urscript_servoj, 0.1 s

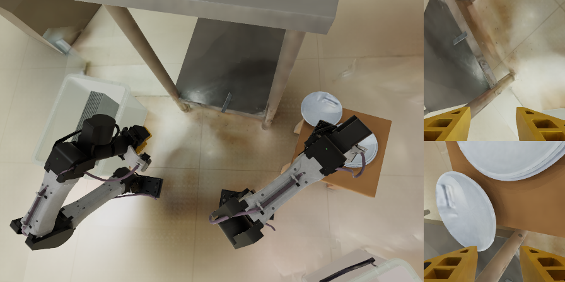R joints -44 76 69 -55 -13 68, 257 -422 404, 51 -15 -85, -81 27 -53, 33. L joints -26 44 60 -72 9 102, 154 128 435, 43 -38 -82, -62 52 -58, 36. Camera 31 -214 1126, 21 17 -96, 17 -98 -14
servoj([-0.7632, 1.3181, 1.2070, -0.9610, -0.2352, 1.1795]) # right
rq_move(165) # right
servoj([-0.4592, 0.7693, 1.0468, -1.2550, 0.1600, 1.7736]) # left
rq_move(157) # left

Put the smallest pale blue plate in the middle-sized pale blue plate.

servoj([-0.6883, 1.2910, 1.1669, -0.9113, -0.1642, 1.2867]) # right
rq_move(162) # right
